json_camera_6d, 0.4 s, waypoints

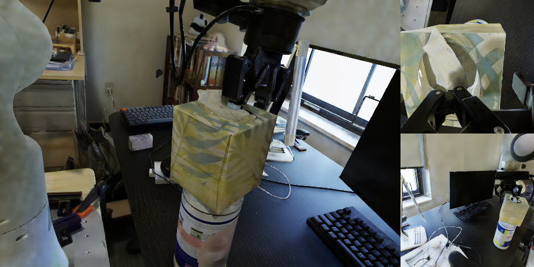R 72 -20 422, -24 92 31, 68 -6 73, 60. Camera 467, 13 -89 -43
{"arm": {"position": [0.072, -0.020, 0.422], "rotation": [-0.689, -0.382, 0.616, 0.685, -0.065, 0.726], "gripper": 0.060}}

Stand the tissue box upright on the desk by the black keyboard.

{"arm": {"position": [0.068, -0.019, 0.426], "rotation": [-0.700, -0.386, 0.601, 0.678, -0.093, 0.729], "gripper": 0.060}}
